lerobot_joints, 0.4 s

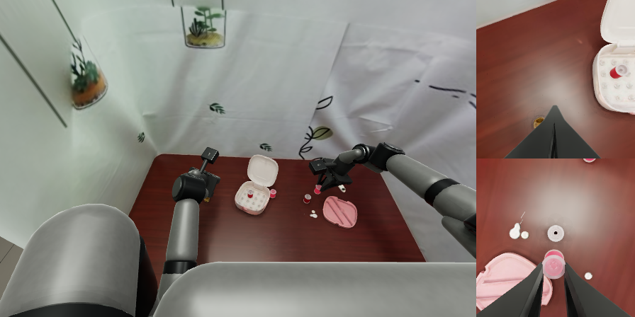R joints -22 39 -25 -75 -25 -12 -76, 516 -233 83, -8 36 -93, 97 22 0, 20. L joints 21 4 -4 -126 -42 55 -53, 518 150 104, 57 -31 -76, -47 -88 1, 0. Torso joints 699. Base. Camera 64 58 697, 69 0 -72, 0 -100 0
{"right_j1.pos": -22.2, "right_j2.pos": 38.7, "right_j3.pos": -25.2, "right_j4.pos": -74.7, "right_j5.pos": -24.6, "right_j6.pos": -12.0, "right_j7.pos": -75.6, "right_grip.pos": 22, "left_j1.pos": 21.2, "left_j2.pos": 3.5, "left_j3.pos": -3.5, "left_j4.pos": -126.0, "left_j5.pos": -42.1, "left_j6.pos": 54.6, "left_j7.pos": -52.6, "left_grip.pos": 0, "t1.pos": 698.6, "forward.pos": 0.0, "left.pos": 0.0, "turn_left.pos": 0.0}

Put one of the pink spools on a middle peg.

{"right_j1.pos": -29.7, "right_j2.pos": 38.8, "right_j3.pos": -37.5, "right_j4.pos": -67.0, "right_j5.pos": -18.3, "right_j6.pos": -13.2, "right_j7.pos": -70.0, "right_grip.pos": 15, "left_j1.pos": 21.2, "left_j2.pos": 3.5, "left_j3.pos": -3.5, "left_j4.pos": -126.0, "left_j5.pos": -42.1, "left_j6.pos": 54.6, "left_j7.pos": -52.6, "left_grip.pos": 0, "t1.pos": 698.6, "forward.pos": 0.0, "left.pos": 0.0, "turn_left.pos": 0.0}
